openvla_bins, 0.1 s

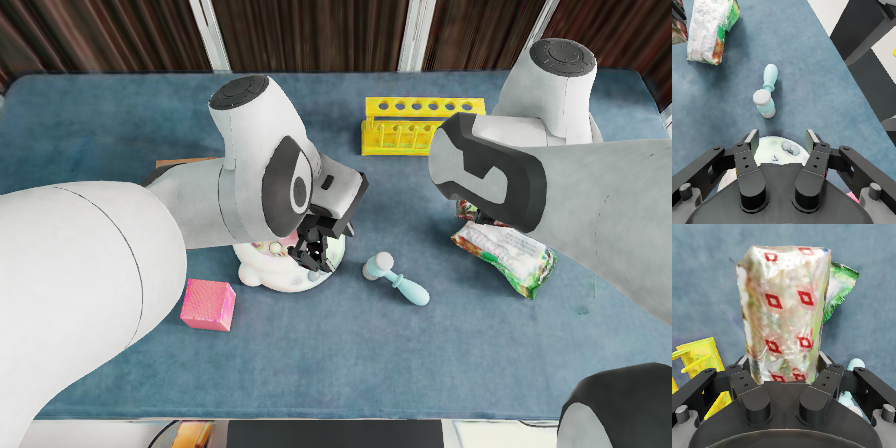R 247 -45 829, 1 41 91, -23 89 -40, 76. L 0 37 779, 32 54 78, -46 81 -38, 59. Camera 862, -1 -41 -91

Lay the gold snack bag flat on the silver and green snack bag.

132 131 127 128 134 141 106 136 126 135 127 132 130 177
